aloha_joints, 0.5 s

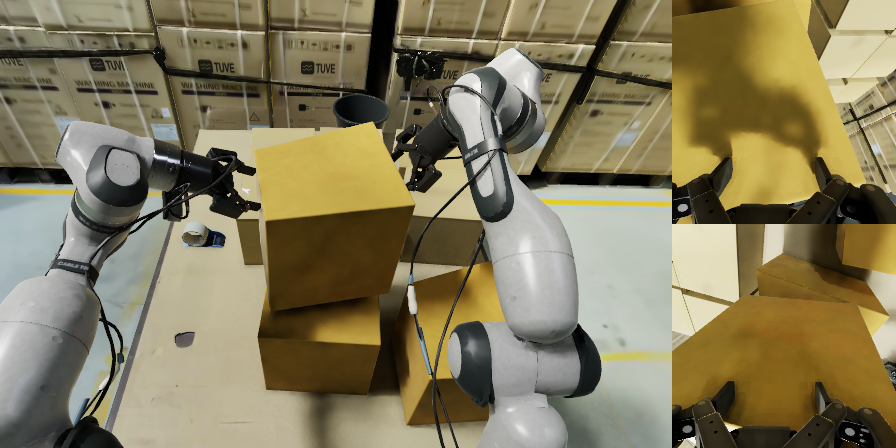R joints 1 13 -6 -57 35 77 81, 598 -200 632, 9 53 -85, -96 -17 -21, 89. L joints 0 -15 -2 -104 -58 106 -86, 541 102 642, 26 -81 -52, 96 17 23, 89. Camera -127 3 1235, 69 -7 -72, -5 -100 5
[0.002, -0.253, -0.028, -1.811, -1.008, 1.851, -1.502, 1.00, 0.025, 0.226, -0.113, -1.002, 0.610, 1.336, 1.420, 0.99]

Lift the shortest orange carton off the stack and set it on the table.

[-0.004, -0.262, 0.007, -1.802, -1.030, 1.780, -1.462, 1.00, 0.101, 0.135, -0.079, -1.127, 0.631, 1.428, 1.491, 0.99]
